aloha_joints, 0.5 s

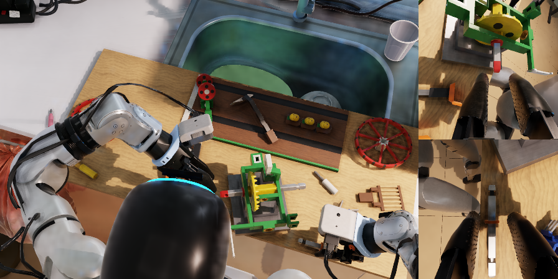R joints -89 -106 130 -13 43 -19 46, 168 -215 47, 6 56 -83, 99 -11 0, 31. L joints -69 55 -47 -6 -89 72 -30, 224 3 115, -19 -76 -62, -81 -23 54, 23. Camera -90 -50 860, 47 8 -88, 16 -99 0
[-1.199, 0.952, -0.821, -0.105, -1.551, 1.257, -0.527, 0.29, -1.558, -1.844, 2.271, -0.224, 0.756, -0.325, 0.799, 0.40]

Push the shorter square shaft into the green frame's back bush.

[-1.199, 0.952, -0.821, -0.105, -1.551, 1.257, -0.527, 0.30, -1.520, -1.775, 2.296, -0.239, 0.750, -0.330, 0.695, 0.39]
